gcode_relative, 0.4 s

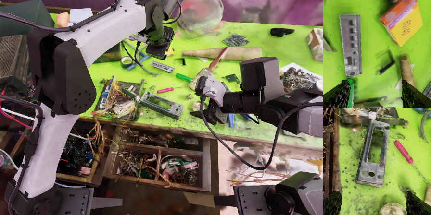R 263 -104 106, 35 70 -62, 93 -31 18, 67. L 498 -9 107, 42 -21 -88, 81 -36 47, 54. Camera 3 8 536, 50 -1 -87, -1 -100 0

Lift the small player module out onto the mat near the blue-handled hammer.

M2
